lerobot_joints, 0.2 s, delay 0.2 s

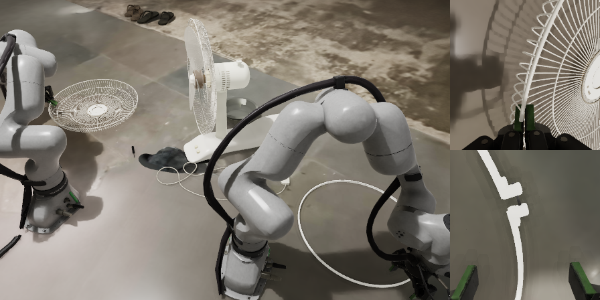R joints -36 31 -43 -131 42 147 -55, 60 -911 15, 0 0 -100, -82 -57 0, 90. L joints 22 48 38 -86 -57 99 52, 497 825 86, 24 -47 -85, 40 -75 53, 6. Camera -518 -479 1008, 70 22 -68, 31 -95 0
{"right_j1.pos": -36.0, "right_j2.pos": 31.0, "right_j3.pos": -43.4, "right_j4.pos": -131.3, "right_j5.pos": 41.6, "right_j6.pos": 147.5, "right_j7.pos": -55.0, "right_grip.pos": 99, "left_j1.pos": 22.1, "left_j2.pos": 48.3, "left_j3.pos": 38.5, "left_j4.pos": -85.8, "left_j5.pos": -56.9, "left_j6.pos": 99.1, "left_j7.pos": 51.9, "left_grip.pos": 6}

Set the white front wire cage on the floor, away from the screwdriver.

{"right_j1.pos": -36.0, "right_j2.pos": 31.0, "right_j3.pos": -43.4, "right_j4.pos": -131.3, "right_j5.pos": 41.6, "right_j6.pos": 147.5, "right_j7.pos": -55.0, "right_grip.pos": 100, "left_j1.pos": 22.0, "left_j2.pos": 48.0, "left_j3.pos": 38.4, "left_j4.pos": -86.4, "left_j5.pos": -56.9, "left_j6.pos": 99.3, "left_j7.pos": 52.1, "left_grip.pos": 1}
